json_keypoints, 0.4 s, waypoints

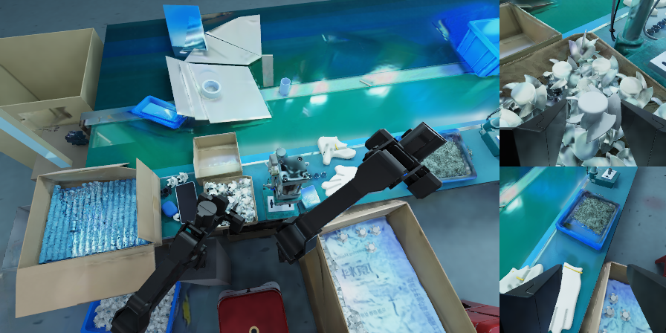R 167 -460 380, 38 -67 -63, -87 -49 -1, 56. L 182 31 87, 68 -51 -52, -59 -81 1, 40. Camera -123 -30 966, 46 -2 -89, -6 -100 -1
{"right": {"points": [121.9, -379.1, 455.9, 200.6, -441.4, 379.9, 134.1, -478.4, 379.5]}, "left": {"points": [99.7, 92.2, 149.8, 163.9, 6.7, 87.6, 199.7, 55.3, 86.9]}}

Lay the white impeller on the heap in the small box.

{"right": {"points": [120.8, -378.9, 456.1, 200.4, -440.3, 380.3, 133.9, -478.1, 379.7]}, "left": {"points": [99.5, 92.0, 141.9, 165.9, 9.4, 79.4, 197.8, 53.2, 78.9]}}
